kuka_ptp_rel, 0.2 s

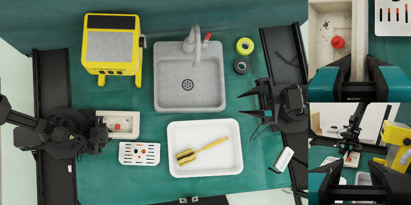R joints -1 -54 69 -5 -15 -1, -1 -181 304, -1 100 2, 99 1 11, 42. L joints -26 -32 87 96 15 -108, -31 285 25, -2 -62 -78, -99 12 -7, 19. Camera -130 118 1218, 18 -2 -98, -11 -99 0

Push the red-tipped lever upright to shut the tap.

R: GRIP(41.9)
L: PTP_REL {A1 -0.54, A2 -0.16, A3 0.16, A4 -0.49, A5 0.43, A6 -0.14}
L: GRIP(0.0)
